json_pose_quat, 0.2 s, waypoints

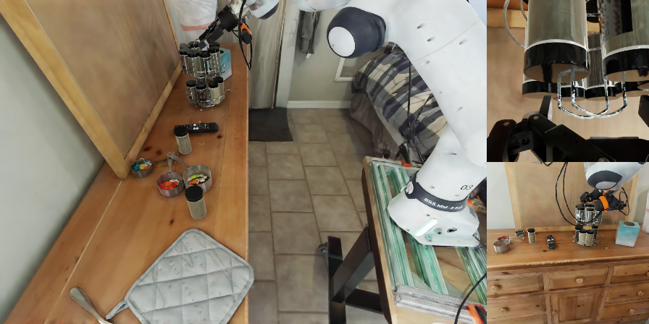R 790 -402 249, 77 30 -56, -35 94 2, 87. Camera 392 511 545, 18 -70 -69, -97 -24 -1
{"arm": {"position": [0.790, -0.402, 0.249], "rotation": [0.461, -0.151, 0.869, 0.092], "gripper": 0.087}}

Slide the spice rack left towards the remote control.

{"arm": {"position": [0.794, -0.405, 0.248], "rotation": [0.463, -0.146, 0.871, 0.082]}}
